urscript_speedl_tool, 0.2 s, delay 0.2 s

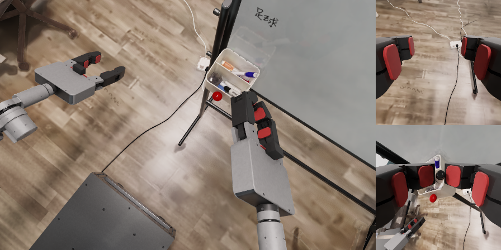R 171 640 188, 5 43 90, 65 67 -36, 2. L -334 1001 449, 44 67 60, 82 -2 -57, 106. Base. Camera 1651, 0 98 18, 100 0 0

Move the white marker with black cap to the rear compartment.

speedl(in_tool([0.040, -0.040, -0.023, 0.01, 0.02, -0.01]), a=5) # right
rq_move(254) # right
speedl(in_tool([0.000, 0.000, 0.000, 0.00, 0.00, 0.00]), a=5) # left
rq_move(0) # left
set_base([0.000, 0.000, 0.00])
